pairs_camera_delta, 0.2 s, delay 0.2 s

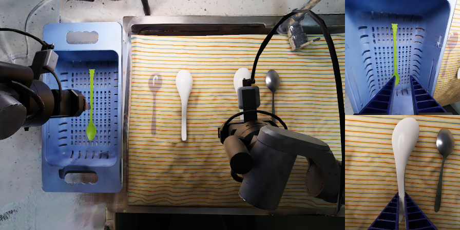R 165 20 841, 2 -28 96, 100 -8 -4, 11. L -208 -19 818, 31 -4 95, 95 -6 -31, 30. Camera 870, -5 -4 -100

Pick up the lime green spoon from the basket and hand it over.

R: position x=+3 y=+1 z=+1 rotation rx=-0.2 ry=+0.2 rz=+0.2 grip=+18 | L: position x=+2 y=+2 z=+17 rotation rx=-2.9 ry=-12.1 rz=+3.1 grip=+1
